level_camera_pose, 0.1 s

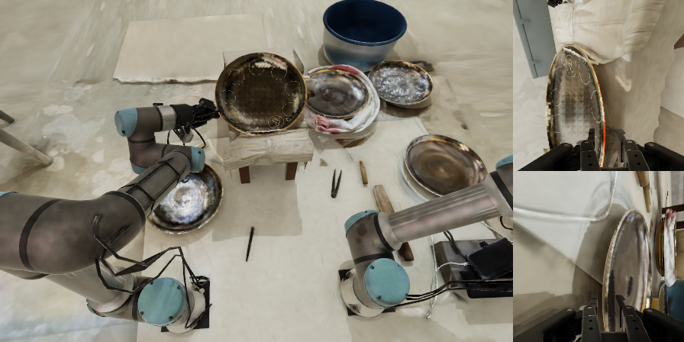R 867 969 483, -52 55 66, -34 -84 43, 26. L -151 683 651, 72 44 53, -51 86 -1, 29. Camera 1000, -2 86 52, 100 2 0
R717742371448555566466416543026 L462671413572544553449586499029

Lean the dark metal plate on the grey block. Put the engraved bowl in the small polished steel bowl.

R713743375448555566466416543024 L468674417573543553449586500027
